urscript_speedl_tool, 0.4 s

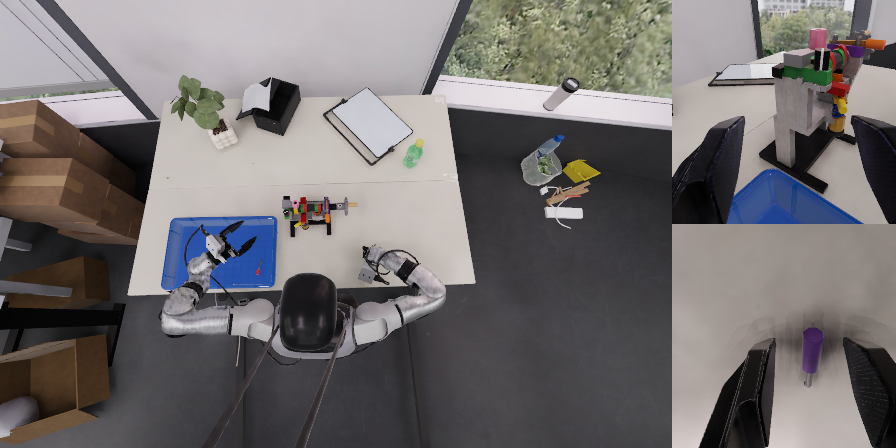R 143 1040 208, 7 98 20, -94 -1 35, 37. L -255 855 245, 74 6 67, 67 2 -74, 59. Camera 1053, 1 95 30, 100 -1 0

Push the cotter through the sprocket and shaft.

speedl(in_tool([0.001, 0.005, 0.001, 0.00, 0.00, 0.00]), a=5) # right
rq_move(255) # right
speedl(in_tool([0.000, 0.000, 0.000, 0.00, 0.00, 0.00]), a=5) # left
rq_move(71) # left
